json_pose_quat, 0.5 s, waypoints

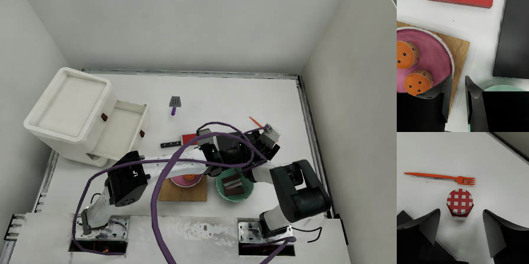R 336 -324 62, 69 -61 -39, -66 -75 0, 68. L 239 -79 78, 56 13 -82, 29 -96 4, 20. Camera -89 -42 963, 47 0 -88, 3 -100 2
{"right": {"position": [0.336, -0.324, 0.062], "rotation": [0.195, 0.781, -0.293, 0.516], "gripper": 0.068}, "left": {"position": [0.239, -0.079, 0.078], "rotation": [0.024, -0.942, -0.144, -0.302], "gripper": 0.020}}

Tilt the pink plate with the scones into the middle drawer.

{"right": {"position": [0.350, -0.327, 0.044], "rotation": [0.189, 0.775, -0.306, 0.520], "gripper": 0.069}, "left": {"position": [0.242, -0.070, 0.056], "rotation": [0.037, -0.945, -0.133, -0.297], "gripper": 0.019}}
